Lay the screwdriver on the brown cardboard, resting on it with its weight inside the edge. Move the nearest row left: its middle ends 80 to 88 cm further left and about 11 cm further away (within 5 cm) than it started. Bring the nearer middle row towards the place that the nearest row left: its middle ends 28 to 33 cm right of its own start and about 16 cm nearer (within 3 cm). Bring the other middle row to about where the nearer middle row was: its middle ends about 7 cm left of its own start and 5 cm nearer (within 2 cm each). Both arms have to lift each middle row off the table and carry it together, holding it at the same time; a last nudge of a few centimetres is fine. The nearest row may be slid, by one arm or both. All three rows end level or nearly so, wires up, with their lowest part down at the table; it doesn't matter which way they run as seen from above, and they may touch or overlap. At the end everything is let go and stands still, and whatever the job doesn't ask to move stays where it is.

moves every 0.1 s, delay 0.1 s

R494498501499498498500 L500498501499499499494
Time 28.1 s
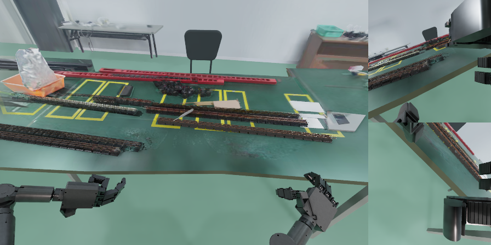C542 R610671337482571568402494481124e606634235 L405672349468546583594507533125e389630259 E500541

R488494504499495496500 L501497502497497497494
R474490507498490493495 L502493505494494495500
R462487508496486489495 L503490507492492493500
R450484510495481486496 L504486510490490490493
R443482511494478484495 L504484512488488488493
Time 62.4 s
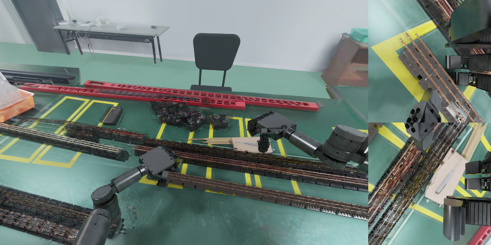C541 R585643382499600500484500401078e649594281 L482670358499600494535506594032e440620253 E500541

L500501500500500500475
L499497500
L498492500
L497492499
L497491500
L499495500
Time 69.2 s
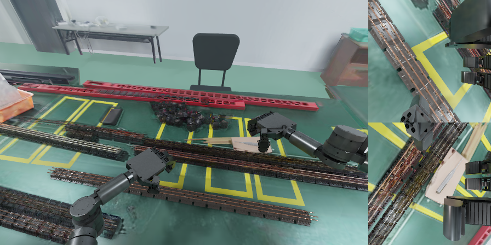C541 R585643383499600500484500401078e649594281 L475660344498600494529506595082e444620237 E500541

L499514485500504501500e486509490
L499520490e487509493
L500524496
L500519499
L500514500
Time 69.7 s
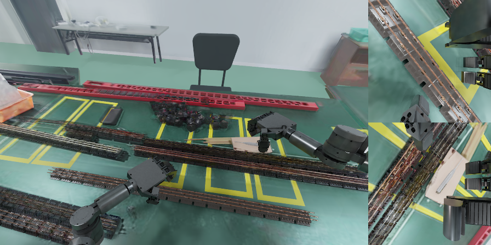C541 R585643383499600500484500401078e649594281 L475669340498600493533507594083e440623235 E500541

L500507500
L500503499
L499502500500500500460
L499501500500500500460
L499501500500500500460
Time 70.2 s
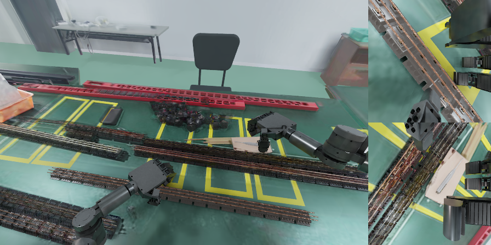C541 R585643383499600500484500401078e649594281 L475670341499600494533506594039e439623235 E500541

L499502500500500500460
L500501500500500500475
L500501500500500501474
L499502499500500501474
L498498499
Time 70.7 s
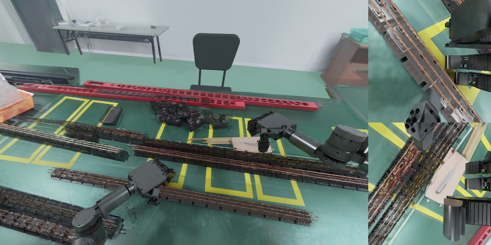C541 R585643383499600500484500401078e649594281 L475670341499600494533506594033e439623236 E500541

L497494500
L484492503
L472490506
L453494509
L437499512
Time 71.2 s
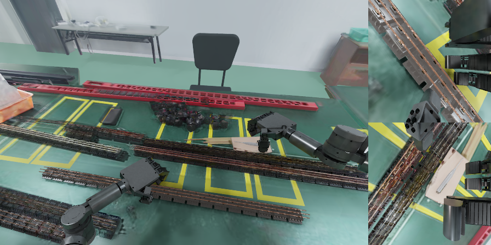C541 R585643382499600500484500401078e649594281 L459667343498600493533507594033e430627239 E500541

L431500514
L430500514
L432499513e461507525
L430499514e460503526
L432499514
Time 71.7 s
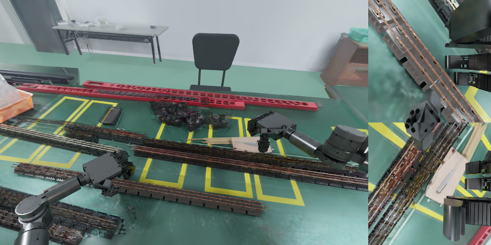C541 R585643383499600500484500401078e649594281 L422668350498600493533507594033e408631252 E500541

L434499513500499500490
L434498513
L431499514
L432500513
L434499513
